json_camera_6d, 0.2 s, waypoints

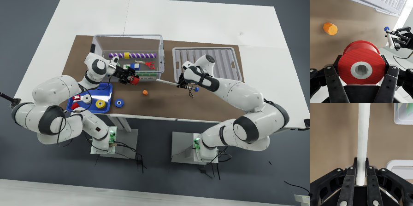R 178 -134 1188, -41 36 84, -4 -92 38, 17. L -139 -164 1124, 79 32 52, 61 -53 -59, 69. Camera 1171, 1 -39 -92
{"right": {"position": [0.178, -0.134, 1.188], "rotation": [-0.912, -0.119, -0.393, -0.044, -0.924, 0.381], "gripper": 0.017}, "left": {"position": [-0.139, -0.164, 1.124], "rotation": [-0.084, -0.785, 0.613, 0.607, -0.528, -0.594], "gripper": 0.069}}

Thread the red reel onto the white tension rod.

{"right": {"position": [0.178, -0.134, 1.188], "rotation": [-0.910, -0.117, -0.398, -0.046, -0.925, 0.378], "gripper": 0.000}, "left": {"position": [-0.067, -0.173, 1.102], "rotation": [-0.183, -0.651, 0.737, 0.434, -0.726, -0.534], "gripper": 0.030}}
